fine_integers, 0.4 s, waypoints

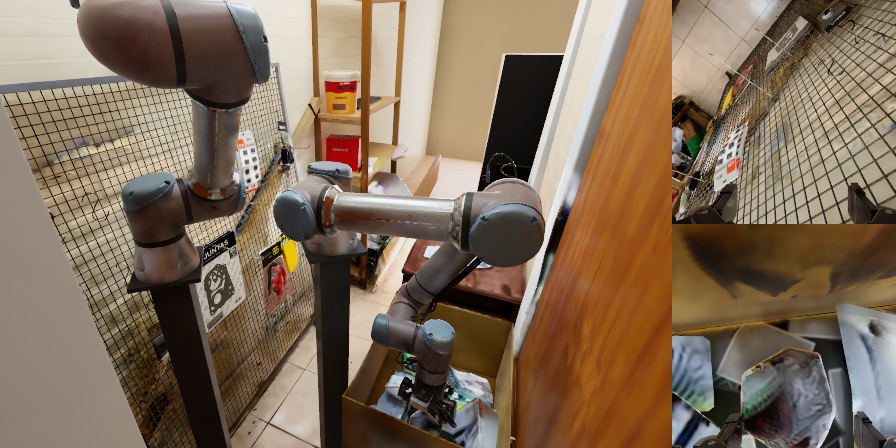R -321 -386 -194, 0 0 -100, 76 65 0, 88. L 372 140 625, 50 0 -87, 0 100 0, 87. Camera -841 14 720, 85 -25 -46, -28 -96 0
-32062,-38583,-19449,13066,28550,-41,8760,37237,14044,62544,5,26193,17,8700

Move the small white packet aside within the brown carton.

-26001,-38482,-12856,11230,29318,-30,8755,37238,14045,62545,5,26193,17,8760
